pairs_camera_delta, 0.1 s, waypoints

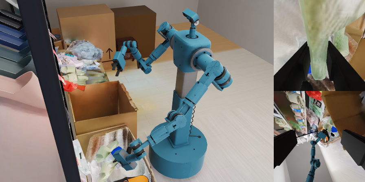R -170 -152 1910, -24 83 -51, 27 56 78, 71. L -138 475 1600, -56 36 75, -65 -75 -12, 20. Base. Camera 1992, 0 -83 -56

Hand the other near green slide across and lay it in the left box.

R: position x=+0 y=+0 z=+0 rotation rx=+0.2 ry=-0.4 rz=-0.4 grip=+1 | L: position x=+0 y=+0 z=+0 rotation rx=+0.1 ry=+0.3 rz=+0.4 grip=-20
